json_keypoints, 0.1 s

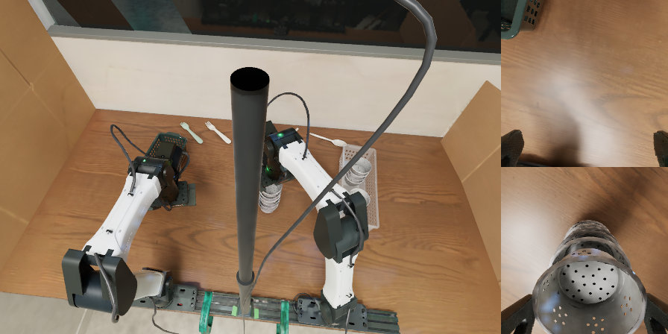R 340 -46 170, 8 5 -100, 50 -86 0, 74. L 240 244 177, 16 5 -99, 23 -97 -1, 91. Camera -112 -8 930, 56 4 -83, 9 -100 2
{"right": {"points": [329.9, -52.2, 289.1, 316.2, -5.3, 169.8, 363.5, -86.9, 169.6]}, "left": {"points": [221.1, 237.9, 295.4, 252.5, 189.4, 176.3, 227.0, 297.9, 177.6]}}

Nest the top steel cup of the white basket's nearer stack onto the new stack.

{"right": {"points": [332.0, -51.1, 283.7, 318.0, -7.6, 163.9, 363.3, -85.7, 164.3]}, "left": {"points": [221.1, 237.8, 295.6, 252.6, 189.1, 176.6, 227.1, 298.2, 177.8]}}
